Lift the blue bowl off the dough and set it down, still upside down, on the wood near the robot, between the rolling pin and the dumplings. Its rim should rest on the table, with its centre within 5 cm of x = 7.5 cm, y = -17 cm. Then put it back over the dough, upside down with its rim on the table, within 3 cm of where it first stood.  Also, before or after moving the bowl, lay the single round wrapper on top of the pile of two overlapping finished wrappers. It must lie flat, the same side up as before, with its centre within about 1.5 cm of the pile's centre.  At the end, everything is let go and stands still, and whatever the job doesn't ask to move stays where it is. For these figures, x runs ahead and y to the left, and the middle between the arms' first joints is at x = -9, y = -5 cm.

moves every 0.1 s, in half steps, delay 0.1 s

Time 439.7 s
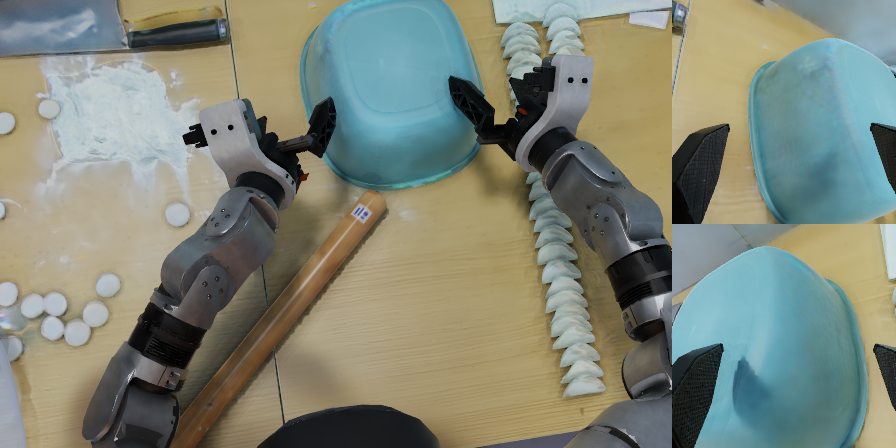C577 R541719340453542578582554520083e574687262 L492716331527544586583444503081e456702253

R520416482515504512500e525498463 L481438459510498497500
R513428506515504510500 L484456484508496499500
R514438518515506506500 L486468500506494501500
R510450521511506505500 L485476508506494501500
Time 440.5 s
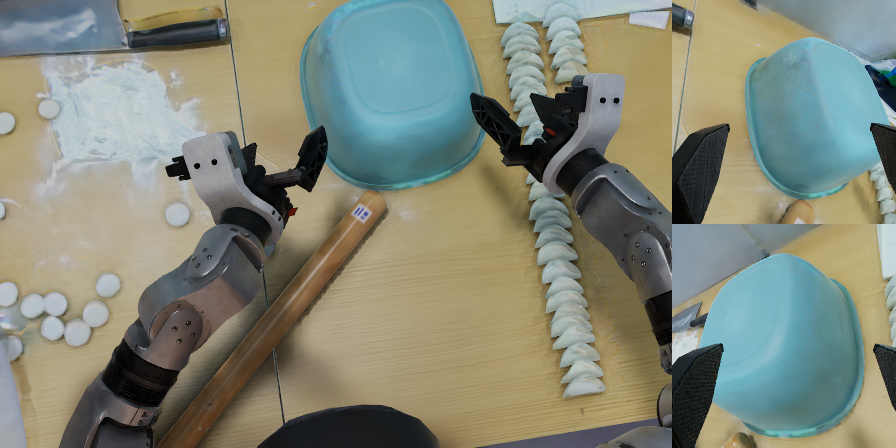C577 R544711334451539578580557522083e580686255 L490709323528541587582443500081e451703247

R505478511505504505500 L491490507
R505490505 L496494503
R502496502 L498496502
hold
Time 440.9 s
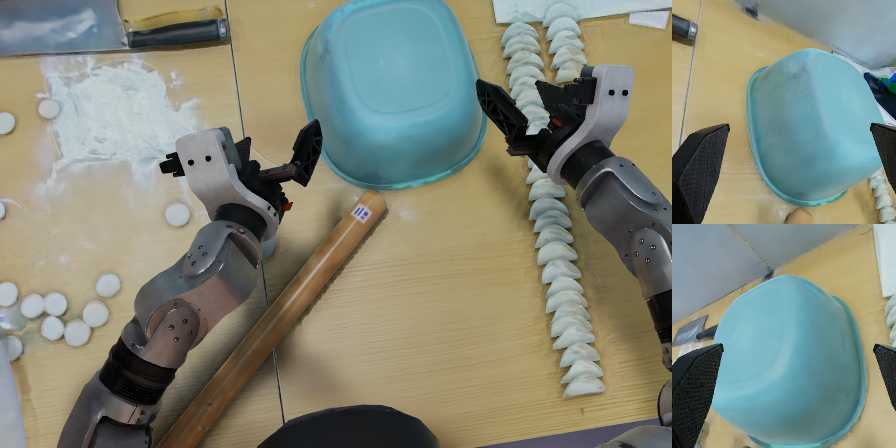C577 R545708336452535580579558522083e580685255 L489707324527540588582443501081e451703247

hold
hold
hold
hold
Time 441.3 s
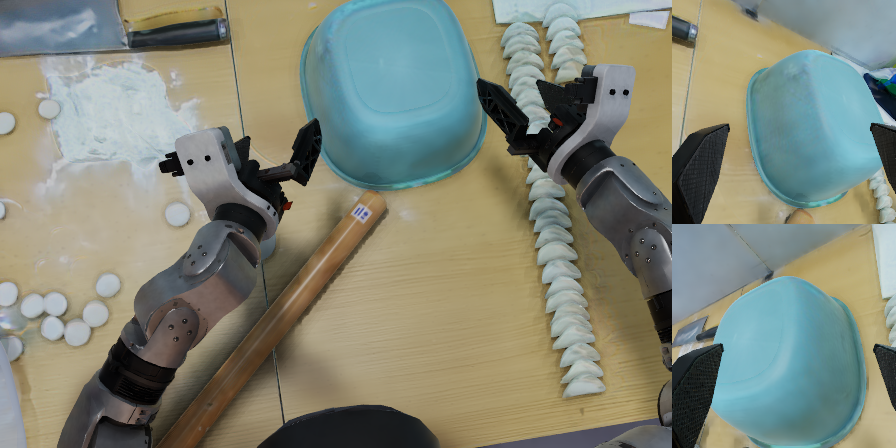C577 R545708336452535580579558522083e580685255 L489707324527540588582443501081e451703247

hold
hold
hold
hold
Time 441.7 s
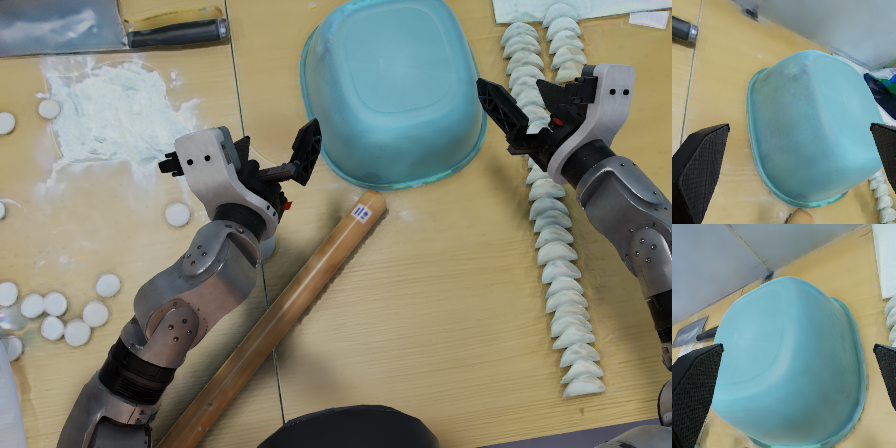C577 R545708336452535580579558522083e580685255 L489707324527540588582443501081e451703247

hold
hold
hold
hold
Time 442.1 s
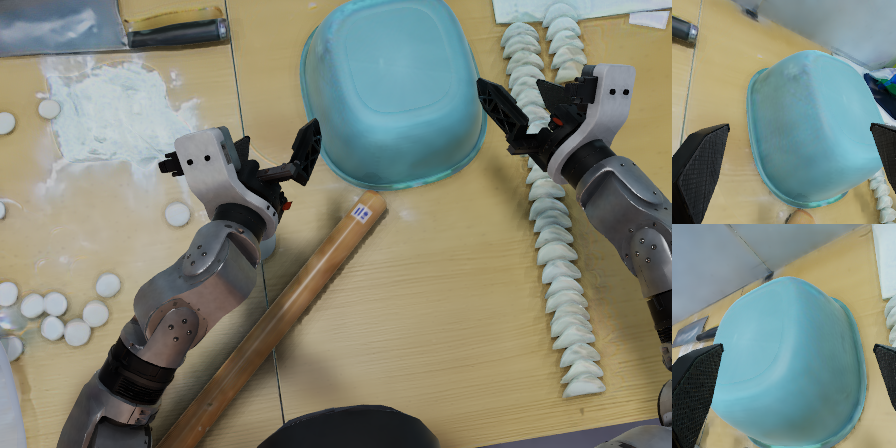C577 R545708336452535580579558522083e580685255 L489707324527540588582443501081e451703247

done
